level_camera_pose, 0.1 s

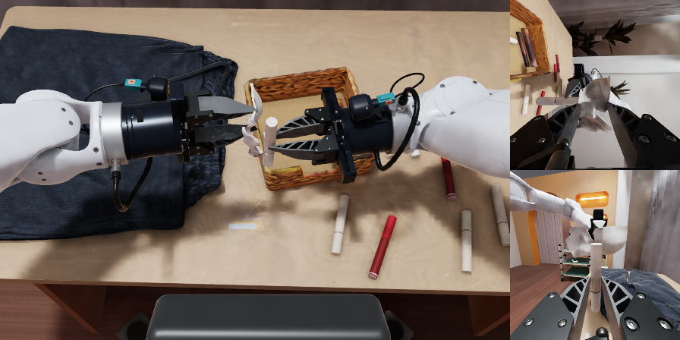R 20 638 396, -99 0 -14, -14 0 99, 14. L -14 585 390, 99 8 13, 8 -100 1, 38. Camera 851, -1 88 48, 100 1 0
R505659349401500486486500599014 L497646347599508513508400501038

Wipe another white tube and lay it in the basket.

R505659349401500486486500599000 L496653347599509513509400501000
